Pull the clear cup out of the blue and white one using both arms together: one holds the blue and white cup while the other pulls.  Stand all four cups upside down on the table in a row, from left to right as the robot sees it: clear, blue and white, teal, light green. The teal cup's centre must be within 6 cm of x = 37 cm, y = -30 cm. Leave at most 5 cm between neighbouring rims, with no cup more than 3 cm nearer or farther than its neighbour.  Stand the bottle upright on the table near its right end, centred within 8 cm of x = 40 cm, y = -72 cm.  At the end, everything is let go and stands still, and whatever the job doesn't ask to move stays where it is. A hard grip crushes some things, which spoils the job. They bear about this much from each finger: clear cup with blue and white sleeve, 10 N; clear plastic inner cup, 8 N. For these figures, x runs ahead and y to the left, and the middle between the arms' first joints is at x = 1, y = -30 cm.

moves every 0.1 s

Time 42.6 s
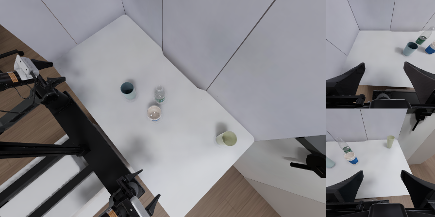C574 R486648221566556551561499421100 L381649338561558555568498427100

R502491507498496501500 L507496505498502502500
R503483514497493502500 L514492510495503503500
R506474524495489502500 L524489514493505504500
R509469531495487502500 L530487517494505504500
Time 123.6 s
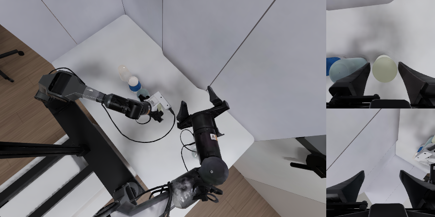C574 R527611292498533594428565476093 L493685304534590528562501422072

L499503503
L499503503
L499503503
L499503503
L498493501
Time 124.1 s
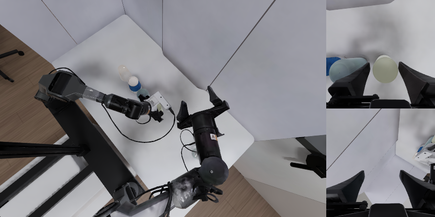C574 R527611292498533594428565476093 L492685304534589529562501422073

L496483499
L493472497
L492461496
L483458500
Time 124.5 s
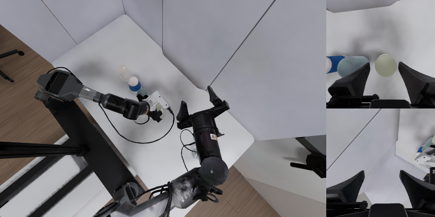C574 R527611292498533594428565476093 L490680304534589530563503422073

L476462504
L478475505
L479482505
L481485503
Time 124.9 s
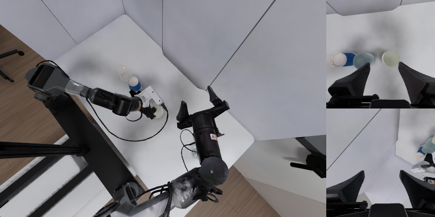C574 R527611292498533594428565476093 L484672306534589530563503422073

L482484503
L485483502
L488485501
L492489500
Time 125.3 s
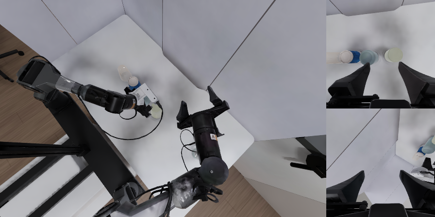C574 R527611292498533594428565476093 L479668307534589530562503422073

L493491500
L493491500
L492490500
L491490500
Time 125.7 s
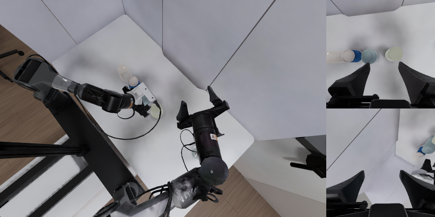C574 R527611292498533594428565476093 L478667307534589530562502422073

L490490500
L492492500
L495494500
L496495501
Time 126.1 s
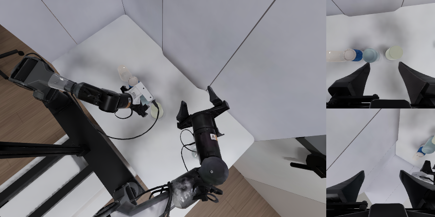C574 R527611292498533594428565476093 L476665307535589529562502422073

L497496501
L497496501
L497496501
L497495501
L497496501
L497496501
L497497501
L497497500
L498497500
L498497501
L498497500
L498497500
L498497500
L498497500
L498497500
L498497500
L498498500
